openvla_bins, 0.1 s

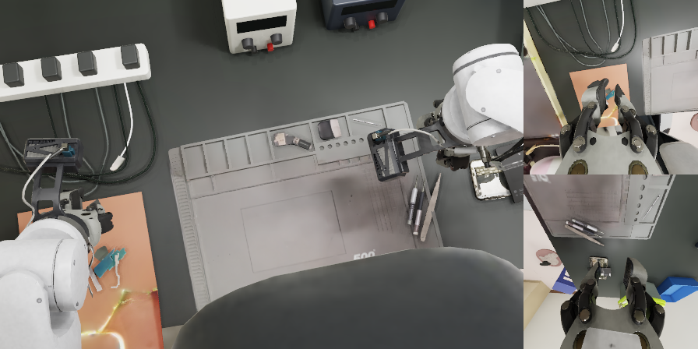R 264 -45 974, 0 18 98, -23 -96 18, 44. L -247 47 931, -3 -25 97, 100 -2 2, 10. Camera 1078, 0 -17 -99

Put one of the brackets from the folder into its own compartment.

137 131 126 128 128 128 94 129 138 134 120 128 128 19
